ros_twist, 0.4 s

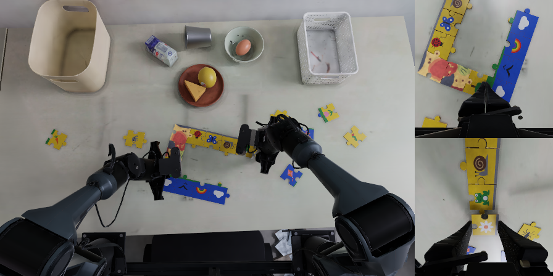R 293 -169 29, 1 -1 -100, 97 -23 1, 53. L 228 119 15, 5 -35 -94, -100 -9 -1, 0. Camera 156 7 834, 21 -1 -98, -1 -100 0

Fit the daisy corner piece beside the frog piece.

right_twist: {linear: {x: 0.000, y: -0.001, z: -0.002}, angular: {x: 0.00, y: 0.00, z: 0.00}}
right_gripper: {position: 0.051}
left_twist: {linear: {x: 0.001, y: 0.001, z: 0.000}, angular: {x: 0.00, y: 0.00, z: 0.00}}
left_gripper: {position: 0.000}
